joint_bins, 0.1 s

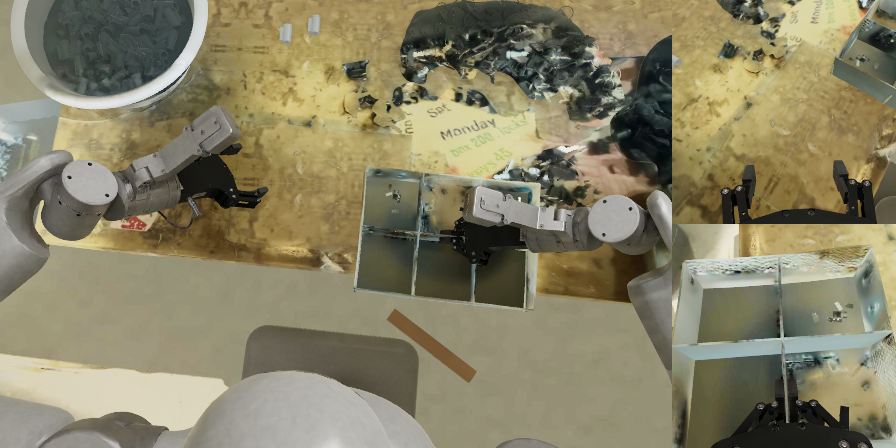R joints 39 75 -40 -113 39 25 68, 337 -161 84, 1 72 -70, 100 -1 0, 3. L joints -101 80 93 -127 -89 49 -10, 388 151 152, 43 -56 -71, -79 -61 0, 70. Camera 151 -7 958, 21 2 -98, 11 -99 0

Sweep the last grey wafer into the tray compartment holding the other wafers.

130 123 127 129 126 131 128 0 128 128 128 128 128 128 128 255
